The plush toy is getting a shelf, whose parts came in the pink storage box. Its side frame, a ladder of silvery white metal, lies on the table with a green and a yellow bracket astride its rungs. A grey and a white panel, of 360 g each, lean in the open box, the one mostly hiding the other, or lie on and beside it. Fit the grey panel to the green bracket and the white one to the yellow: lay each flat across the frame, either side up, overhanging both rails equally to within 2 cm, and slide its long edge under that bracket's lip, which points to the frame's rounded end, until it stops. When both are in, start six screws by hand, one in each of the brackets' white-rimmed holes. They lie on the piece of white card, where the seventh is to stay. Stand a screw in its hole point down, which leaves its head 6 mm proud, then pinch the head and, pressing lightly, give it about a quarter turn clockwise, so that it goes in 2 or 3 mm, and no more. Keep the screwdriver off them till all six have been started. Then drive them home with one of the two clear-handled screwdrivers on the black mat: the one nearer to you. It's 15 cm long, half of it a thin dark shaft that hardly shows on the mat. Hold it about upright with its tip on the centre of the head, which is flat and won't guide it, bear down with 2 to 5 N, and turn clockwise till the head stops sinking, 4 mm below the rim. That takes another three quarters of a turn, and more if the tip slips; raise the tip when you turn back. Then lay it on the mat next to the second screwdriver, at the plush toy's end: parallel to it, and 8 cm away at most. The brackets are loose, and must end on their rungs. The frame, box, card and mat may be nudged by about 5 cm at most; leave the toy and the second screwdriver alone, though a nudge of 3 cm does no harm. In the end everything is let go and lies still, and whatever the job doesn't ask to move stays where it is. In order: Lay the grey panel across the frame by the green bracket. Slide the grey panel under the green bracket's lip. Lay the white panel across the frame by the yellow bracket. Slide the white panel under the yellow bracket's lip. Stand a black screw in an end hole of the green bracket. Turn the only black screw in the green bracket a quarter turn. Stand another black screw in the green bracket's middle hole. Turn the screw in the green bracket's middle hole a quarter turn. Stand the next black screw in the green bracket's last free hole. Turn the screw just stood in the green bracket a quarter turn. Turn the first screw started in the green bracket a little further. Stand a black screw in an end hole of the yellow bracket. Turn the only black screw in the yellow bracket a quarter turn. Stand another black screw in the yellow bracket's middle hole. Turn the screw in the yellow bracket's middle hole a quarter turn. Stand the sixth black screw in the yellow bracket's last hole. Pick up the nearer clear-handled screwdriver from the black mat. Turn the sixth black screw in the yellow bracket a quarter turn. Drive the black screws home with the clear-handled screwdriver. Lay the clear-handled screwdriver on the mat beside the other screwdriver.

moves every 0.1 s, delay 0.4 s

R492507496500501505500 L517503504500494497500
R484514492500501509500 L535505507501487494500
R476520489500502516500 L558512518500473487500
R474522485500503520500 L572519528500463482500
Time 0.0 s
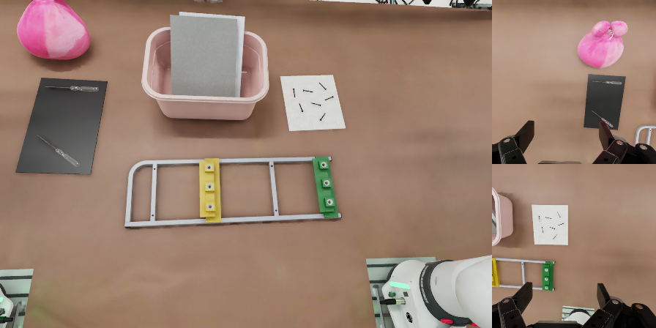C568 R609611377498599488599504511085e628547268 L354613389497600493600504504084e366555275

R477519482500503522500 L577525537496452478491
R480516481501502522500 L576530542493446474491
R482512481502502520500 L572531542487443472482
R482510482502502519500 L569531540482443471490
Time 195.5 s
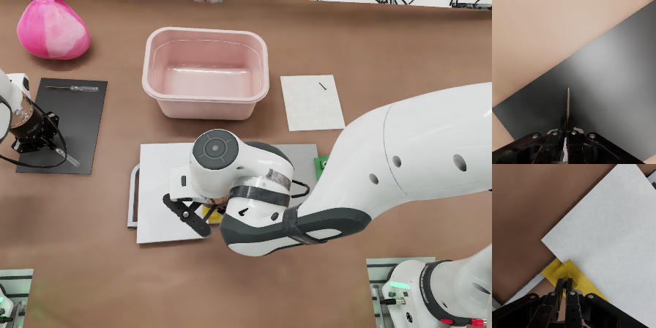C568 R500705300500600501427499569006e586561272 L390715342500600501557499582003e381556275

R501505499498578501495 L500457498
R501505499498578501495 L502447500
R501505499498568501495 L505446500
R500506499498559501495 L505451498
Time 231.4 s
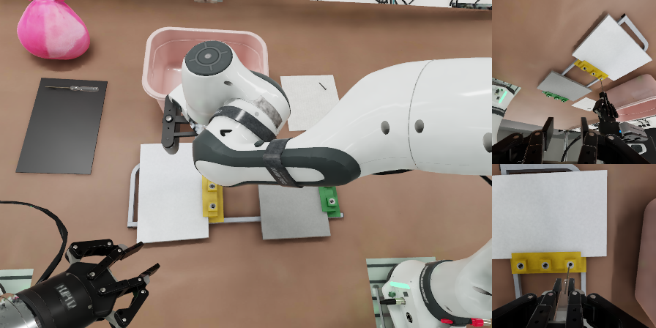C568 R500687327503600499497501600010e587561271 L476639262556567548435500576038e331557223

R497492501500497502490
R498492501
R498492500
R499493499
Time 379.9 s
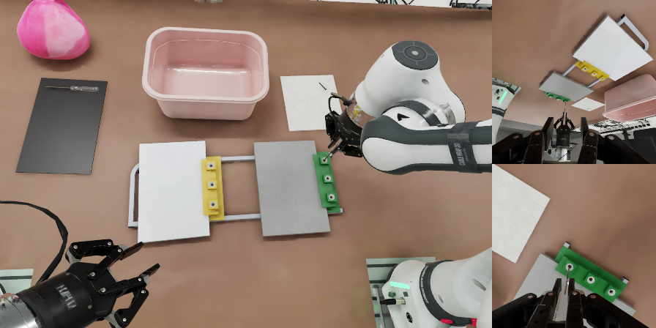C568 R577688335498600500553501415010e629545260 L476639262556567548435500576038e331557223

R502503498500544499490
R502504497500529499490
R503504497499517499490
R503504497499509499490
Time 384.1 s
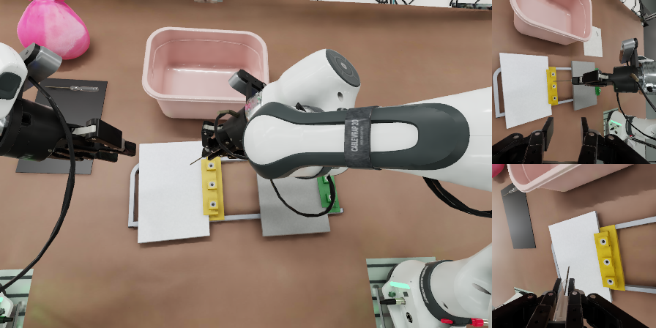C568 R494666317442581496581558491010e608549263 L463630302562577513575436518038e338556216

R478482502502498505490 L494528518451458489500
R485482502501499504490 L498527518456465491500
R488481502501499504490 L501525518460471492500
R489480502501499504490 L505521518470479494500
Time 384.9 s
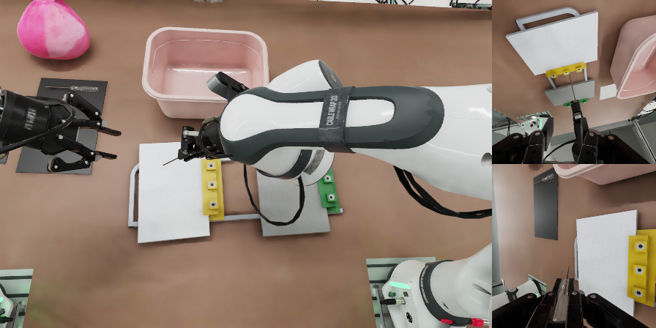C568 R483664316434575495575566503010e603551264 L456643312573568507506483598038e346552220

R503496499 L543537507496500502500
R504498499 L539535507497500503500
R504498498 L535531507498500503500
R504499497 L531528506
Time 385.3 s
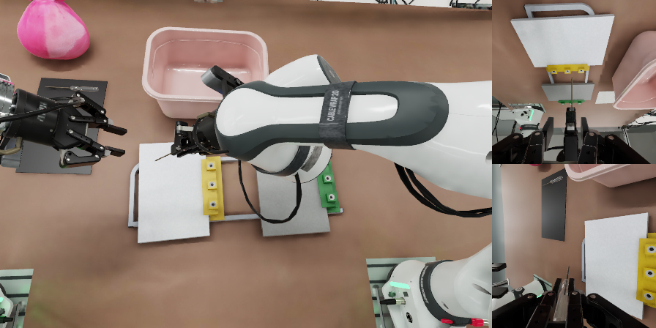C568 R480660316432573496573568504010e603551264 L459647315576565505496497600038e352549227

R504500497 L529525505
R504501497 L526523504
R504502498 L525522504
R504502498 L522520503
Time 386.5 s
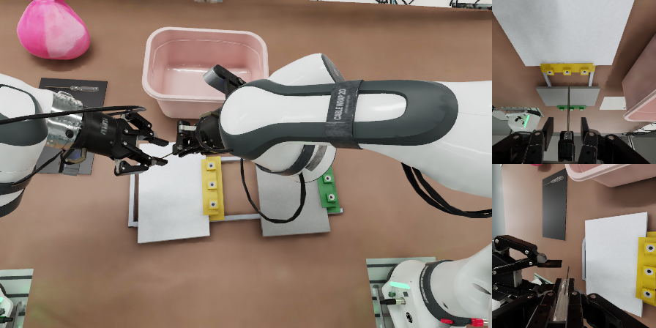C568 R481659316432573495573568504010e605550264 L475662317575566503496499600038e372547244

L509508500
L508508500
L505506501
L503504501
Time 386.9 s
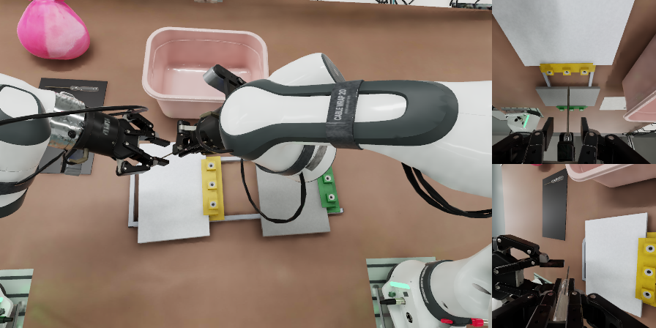C568 R481659316432573495573568504010e605550264 L476663317575566504496499600038e373547245

hold
hold
L498497500
L498497500
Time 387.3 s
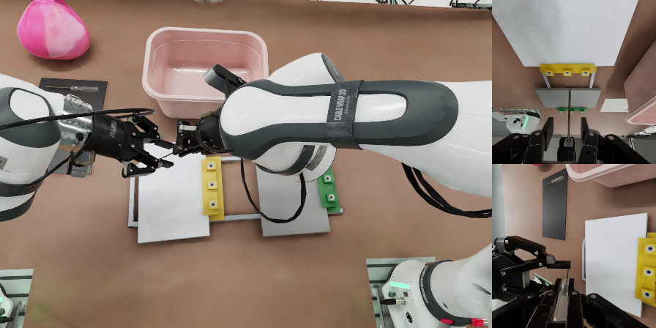C568 R481659316432573495573568504010e605550264 L478665317574567503496500600038e375547246

L498497499
L498497499
L498497499
L498497499
L498497499
L498497499
L498497499500500499462
L498497499500500499462
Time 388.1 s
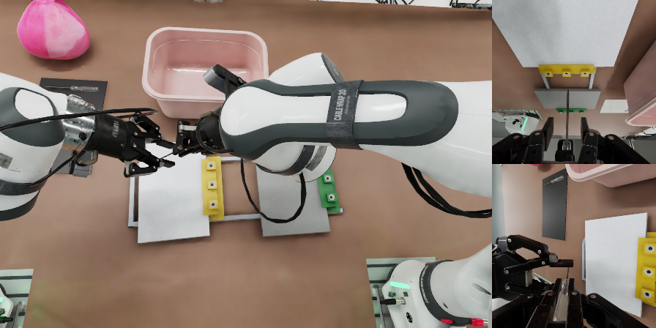C568 R481659316432573495573568504010e605550264 L479665317574567503496500600038e376547247

L498498499500500499463
L498499499500500499478
L498500499500500500492
L497501499
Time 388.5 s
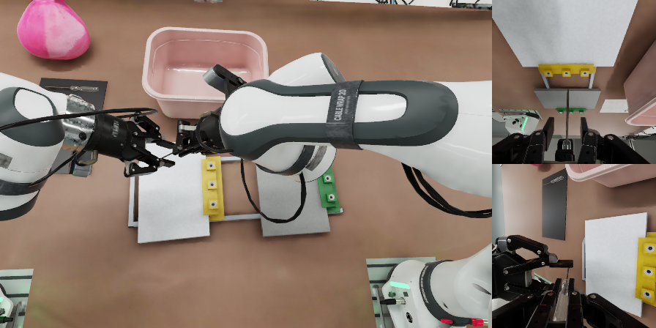C568 R481659316432573495573568504010e605550264 L479665317574567503496500600029e376547247

L497501499
L498500499
L498501499
L498501499
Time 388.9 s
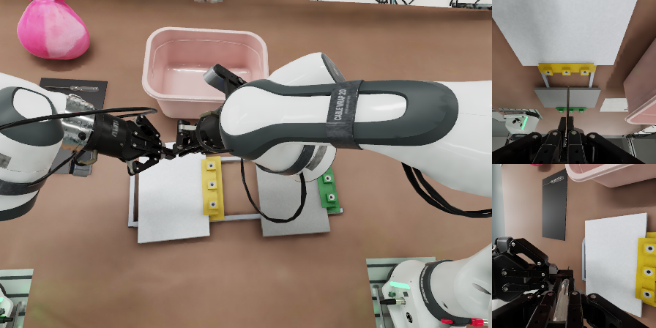C568 R481659316432573495573568504010e605550264 L479664317574567504496500600003e375547247

L498501499
L498501500
L498501500
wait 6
R500501501500500500528
R500501501500500500528
R502500501500500500528
R502498501500500500519
R508488500500500500506 L505496500
R514479499 L507495500
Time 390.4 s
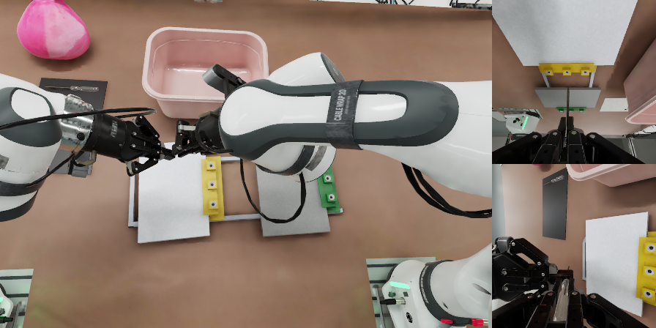C568 R481659316432573495573568504020e605550264 L478665317574567504495500600003e375547247

R524466498 L507495500
R533455496 L506497499
R537451495 L492501507500501502497
R538452493 L478506516500501504497
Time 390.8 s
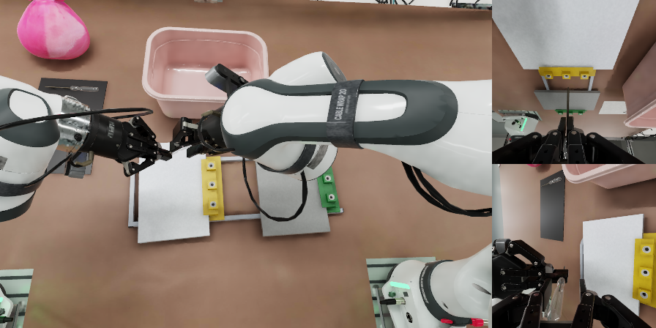C568 R483660318433574496574567504038e607549263 L476665317574567504495500600003e375547247

R533459492 L460518530499501511497
R527467492 L445528541497499516497
R517478492 L437537545496499521497
R510487493 L435544546496498524497
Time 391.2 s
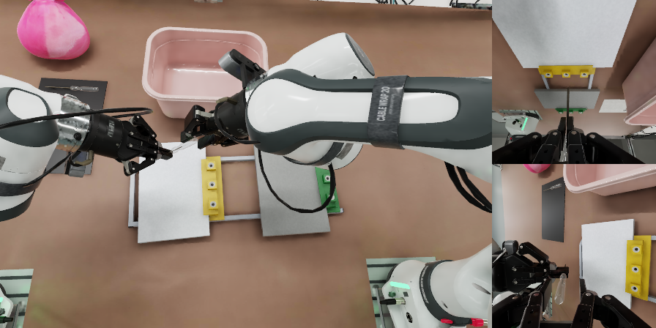C568 R490651319433574496574567503038e614547260 L476665318574568504496499600003e374547246

R504492495 L435548546495499526497
R502494496 L437549548495498526497
R500493497 L437547551495498524497
R500493497 L437545553496498523497
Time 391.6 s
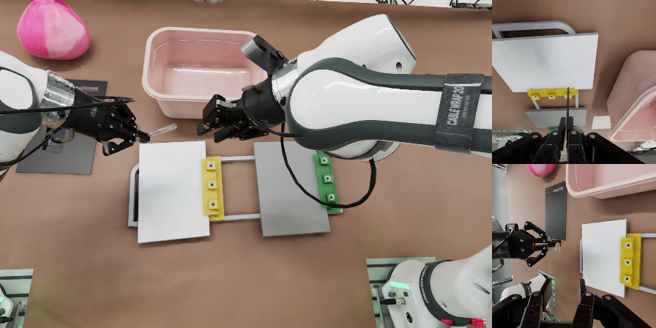C568 R497643318433574496574568503038e624545255 L460669330562578505497496600003e373547248

R500492497 L434544553496499522497
R500493498 L433543552496499521497
R500494498 L431542551495499520497
R500497499 L430542550496498519497
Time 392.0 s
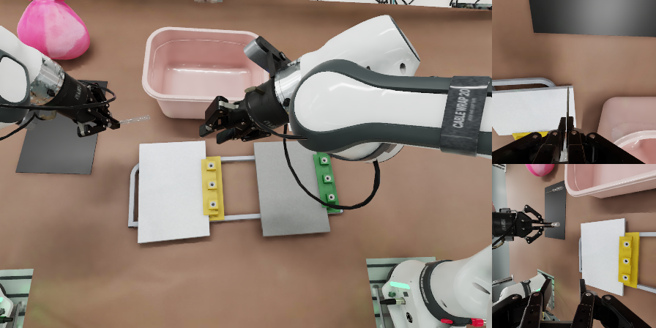C568 R498643318433574496574567503038e625545255 L440680342540591504498496600003e376548255

L430541549496498519497
R500502499 L430541547496498518497
R500503499 L437541541496498516497
R500502500 L443540537496499514497
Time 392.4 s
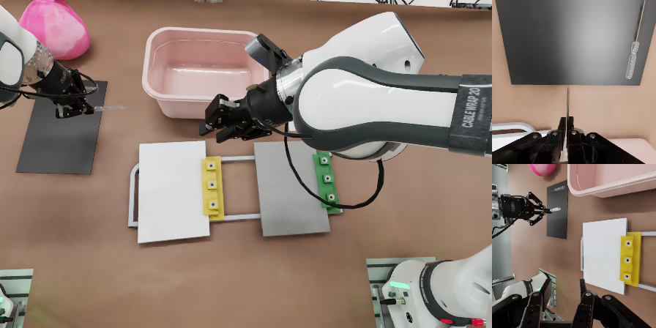C568 R498640317432573495573568504038e626545254 L416690358520598503500497600003e381552267

L456540529497499510497
L466540522497500507497
L478538515497501505497
L487535511498501503497
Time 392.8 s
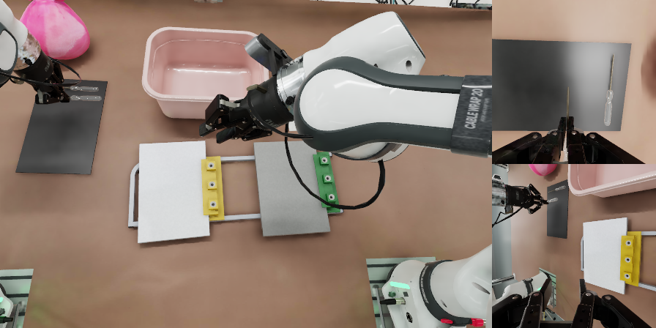C568 R498641317432573495573568504038e626545254 L399697369507600503499497600003e384557276

L495530509
L498527507
L499524506
L498521506
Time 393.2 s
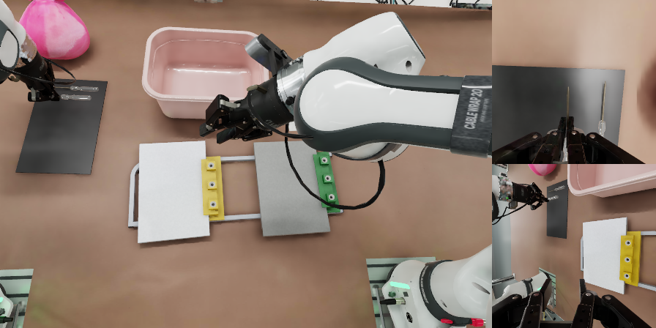C568 R498641317432573495573568504038e626545254 L390705373501600501499500600003e386562284

L498519506
L498518506
L498516505
L498515505
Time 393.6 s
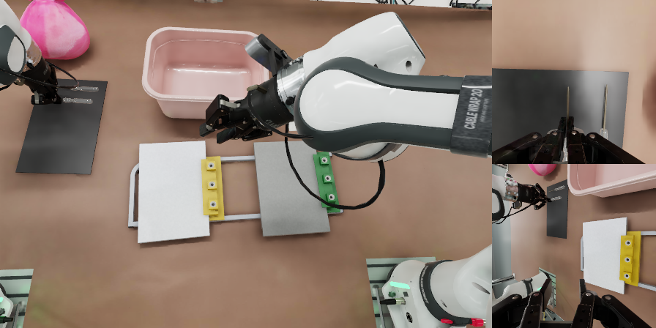C568 R498641317432573495573568504038e626545254 L389710374500600500500500600003e388564287

L498514505
L498514505
L498514505
L498513505
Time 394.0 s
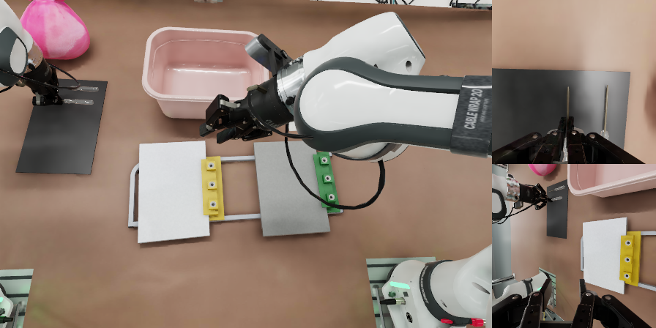C568 R498641317432573495573568504038e626545254 L389711374500600500500500600003e388565288

L498510504
L499505503
hold
hold
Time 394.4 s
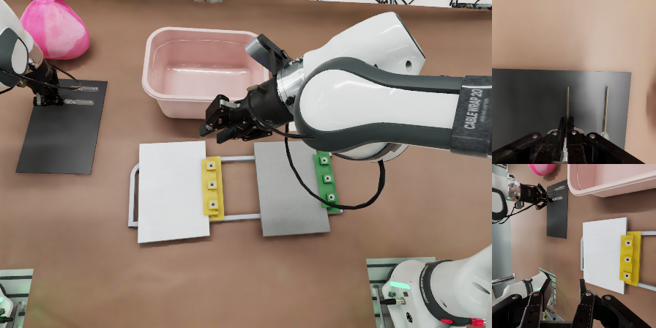C568 R498641317432573495573568504038e626545254 L389713375501600500499500600003e388566289

L500499498
L500499498
L500499498
L500499498
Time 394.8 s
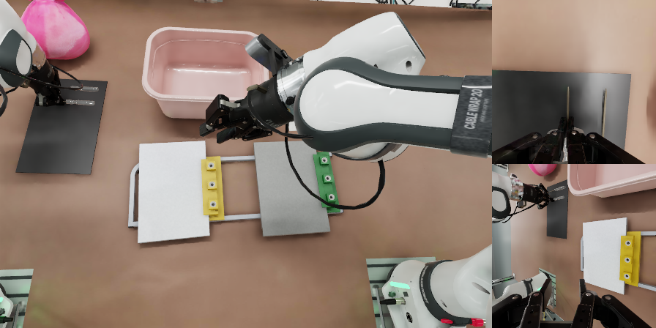C568 R498641317432573495573568504038e626545254 L389715376500600500499500600003e389568291

L500499498
L500499498
L500499498
L500499498
L500499498500500500525
L500499498500500500525
L500497498500500500524
L500496498500500500513
L500484498
L500472497
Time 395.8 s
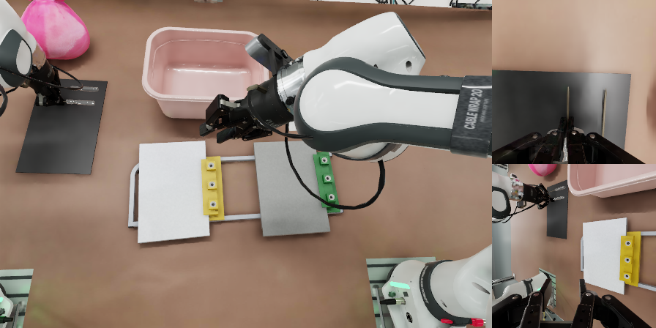C568 R498641317432573495573568504038e626545254 L389715376500600500499500600009e389568291

L500453497
L499436496
L499428494
L499428492
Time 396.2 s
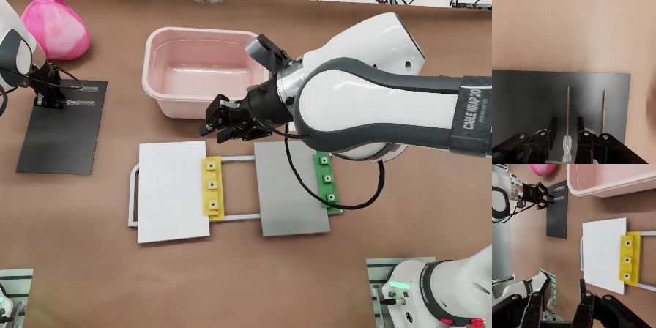C568 R498641317432573495573568504038e626545254 L389714376500600500499500600027e389567290

L499438490
L498450489499498503500
L497469489499498503500
L496483490499498503500
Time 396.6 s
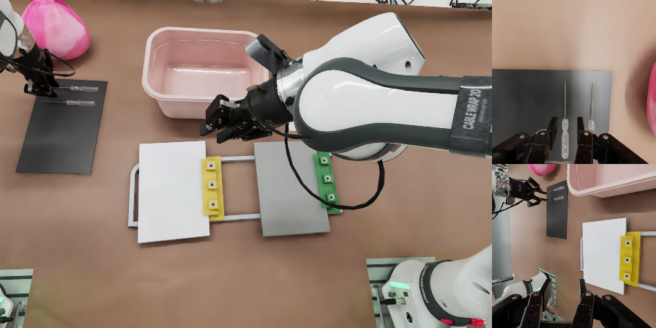C568 R498641317432573495573568504038e626545254 L389700378502600501501499600027e386562284

L495493491499498504500
L495497492499498504500
L495497492499498504500
L495496493499498504500
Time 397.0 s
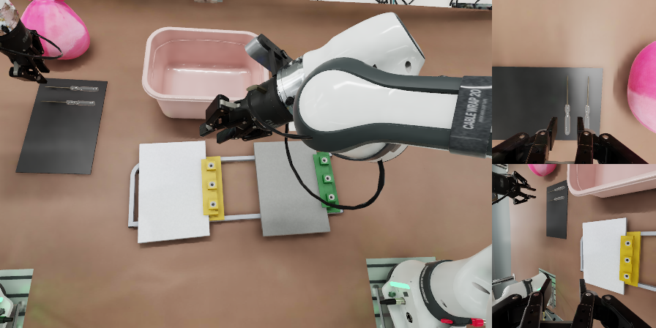C568 R498641317432573495573568504038e626545254 L390685377504600501501499600027e381556276

L497495494500498503500
L498495495
L499495496
L499497498
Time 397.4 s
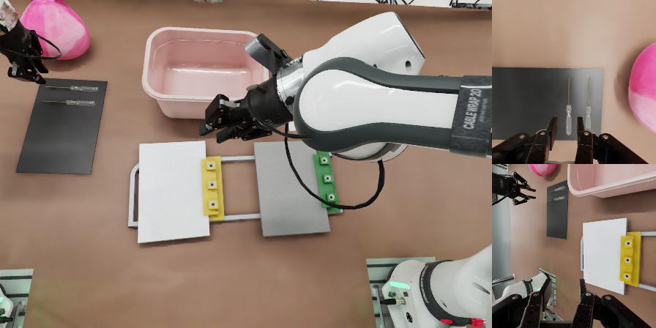C568 R498641317432573495573568504038e626545254 L389686377502600500500500600027e381556275

L499498499
hold
hold
hold
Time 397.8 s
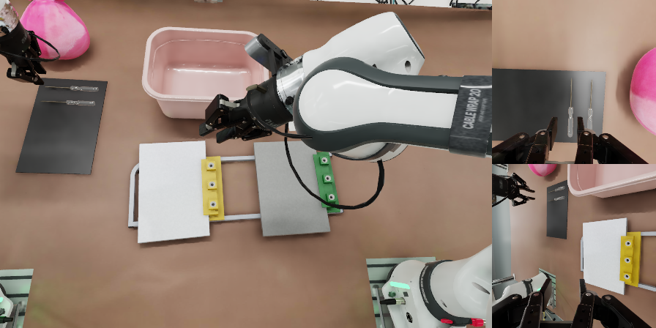C568 R498641317432573495573568504038e626545254 L389685375500600500499500600027e381555274

hold
hold
hold
hold
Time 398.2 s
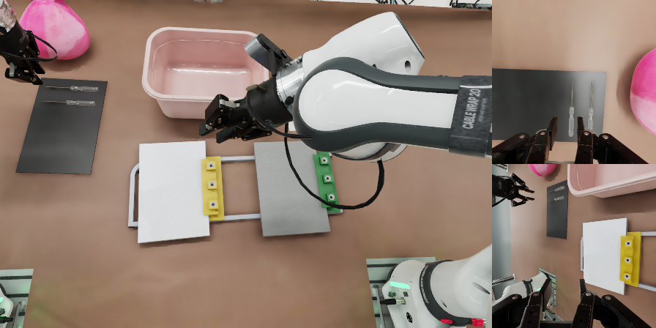C568 R498641317432573495573568504038e626545254 L389684375500600500499500600027e380555273

hold
hold
hold
hold
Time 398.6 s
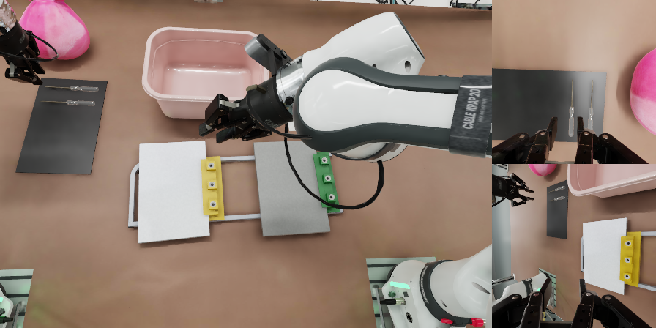C568 R498641317432573495573568504038e626545254 L389684375500600500499500600027e380555273

hold
hold
hold
hold
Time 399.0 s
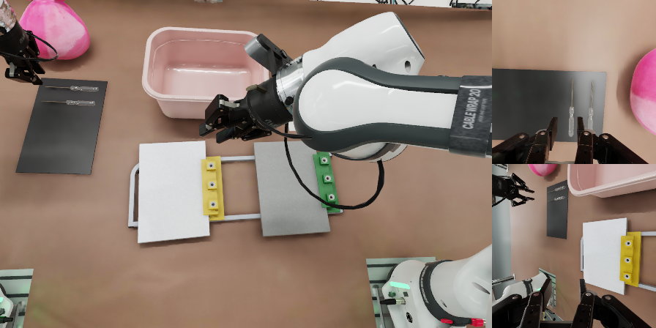C568 R498641317432573495573568504038e626545254 L389684375500600500499500600027e380555273

hold
hold
hold
hold
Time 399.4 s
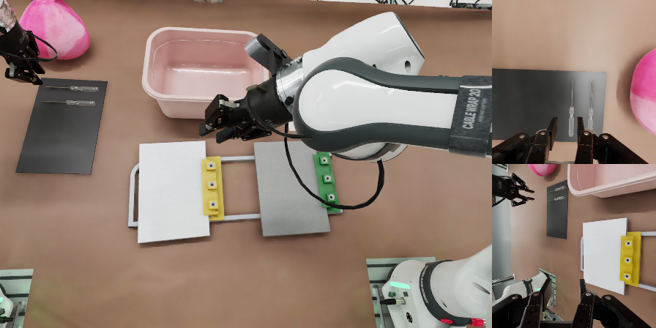C568 R498641317432573495573568504038e626545254 L389684375500600500499500600027e380555273

done
